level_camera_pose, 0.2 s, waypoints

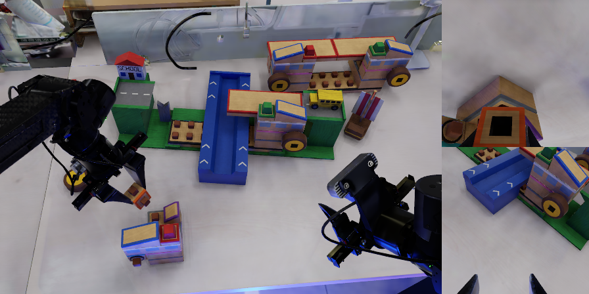R 185 530 260, -47 57 67, 75 -14 65, 34. L -150 627 318, 39 91 -14, 60 -13 79, 31. Camera 710, 1 83 56, 100 -1 0
R546633315453557567575486565034 L463657330539591486560487579031

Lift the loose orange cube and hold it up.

R533632316443550565562475574033 L477650330555583490553476581000
